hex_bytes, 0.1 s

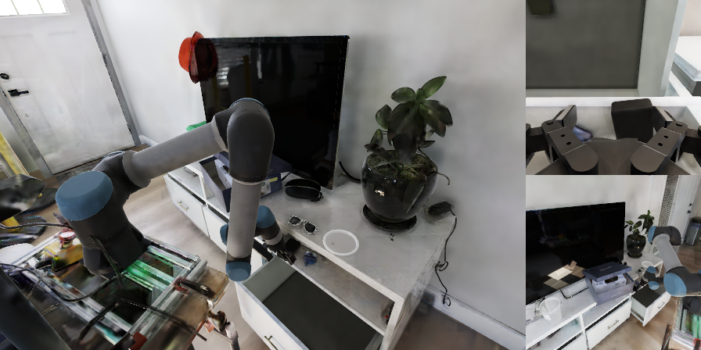R 18 833 715, 24 95 20, -67 1 75, 85. Camera 678, -4 52 85, 100 8 0

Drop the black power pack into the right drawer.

7E88217FA7FF7C481C000
